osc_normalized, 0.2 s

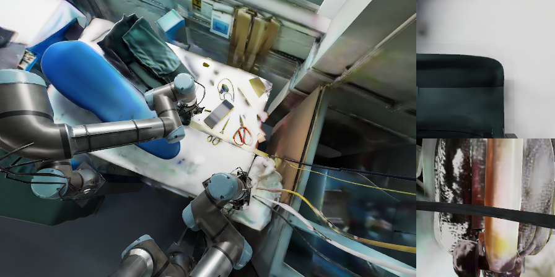R 459 -324 150, 17 -34 -93, 88 47 0, 88. L 616 107 41, 0 1 -100, 36 -93 -1, 10. Camera 385 -192 984, 18 15 -97, 62 -79 0

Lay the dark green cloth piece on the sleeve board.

[0.000, 0.000, 0.000, 0.000, 0.000, 0.000, -1.00, 0.002, -0.004, 0.071, 0.000, 0.000, 0.000, 0.99]
